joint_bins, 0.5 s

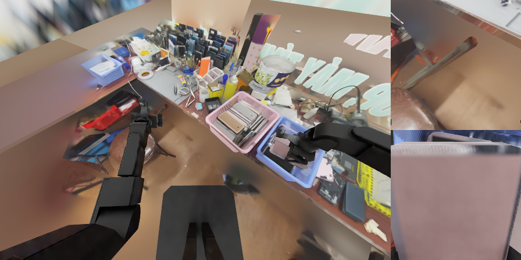R joints -6 67 33 -101 -51 29 70, 379 -388 149, -2 0 -100, 82 -58 -2, 67. L joints 5 -8 1 87 1 1 -35, 606 270 131, 84 9 -54, 3 -99 -11, 99. Torso joints 20. Base. Camera 218 24 639, 50 0 -87, -1 -100 0

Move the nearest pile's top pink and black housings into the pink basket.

128 129 127 125 129 128 129 140 128 128 128 128 128 128 128 253 128 128 128 128
